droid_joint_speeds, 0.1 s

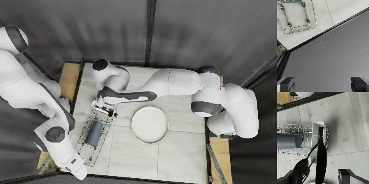R joints -10 41 -6 -74 15 114 41, 64 195 238, -17 2 -98, 97 -16 -17, 48. L joints -47 -27 16 -161 -25 158 -48, -348 297 291, -50 -2 -87, -40 -88 25, 76. Camera -266 -5 1234, 34 2 -94, 9 -100 2

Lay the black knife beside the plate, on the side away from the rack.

[0.02, 0.13, 0.02, -0.04, -0.01, 0.21, 0.00, 0.36, 0.00, 0.00, 0.00, 0.00, 0.00, 0.00, 0.00, 0.01]
